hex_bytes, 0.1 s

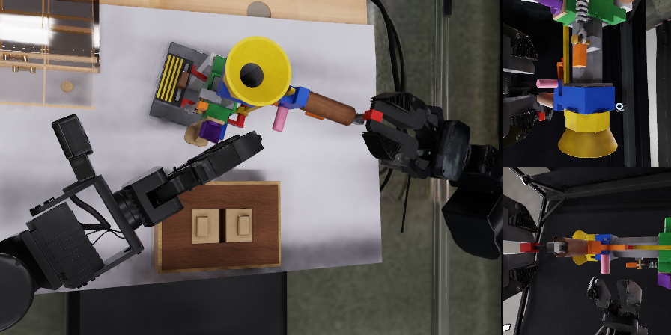R 322 499 83, -92 -31 24, -27 4 -96, 12. L 175 568 55, 87 -2 49, 0 -100 -4, 28. Camera 876, 30 95 4, 95 -30 0

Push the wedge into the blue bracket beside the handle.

82B7FC7FA800800800FFF800800800800800800AAC
